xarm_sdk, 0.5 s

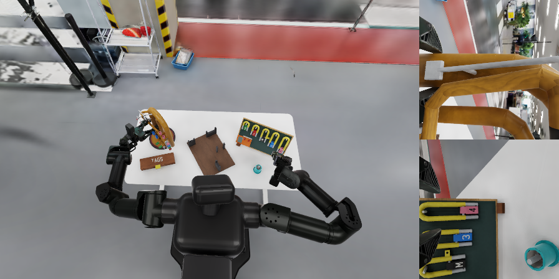R 406 -414 207, 63 -27 -73, 39 92 0, 55. L 603 383 217, 80 -58 -17, -59 -81 -1, 49. Camera -147 -10 1415, 47 3 -88, 5 -100 -1
right.set_servo_cartesian([406.0, -413.7, 206.8, 179.8, 43.5, 156.9])
right.set_gripper_position(482)
left.set_servo_cartesian([603.0, 383.3, 217.3, -178.1, -80.0, -37.9])
left.set_gripper_position(436)

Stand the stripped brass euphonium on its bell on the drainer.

right.set_servo_cartesian([405.8, -413.9, 206.5, 179.7, 43.5, 156.9])
right.set_gripper_position(483)
left.set_servo_cartesian([603.7, 381.9, 216.8, -178.8, -80.1, -37.4])
left.set_gripper_position(416)
